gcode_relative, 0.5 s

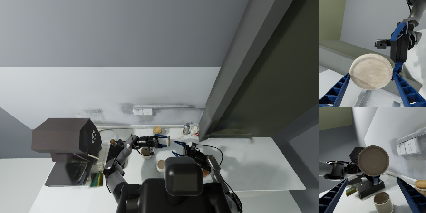R 345 -60 269, 34 91 23, 92 -27 -28, 100. L 378 -5 302, -16 -94 30, -28 -25 -93, 82. Camera -71 74 1200, 67 -2 -74, -2 -100 1

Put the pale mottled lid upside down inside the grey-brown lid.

T1 G91 G1 X8.9 Y-1.9 Z17.2 A2.5 B0.8 C0.7 S100.7
T2 G91 G1 X-0.2 Y-0.5 Z0.2 A0.0 B0.0 C0.0 S70.4
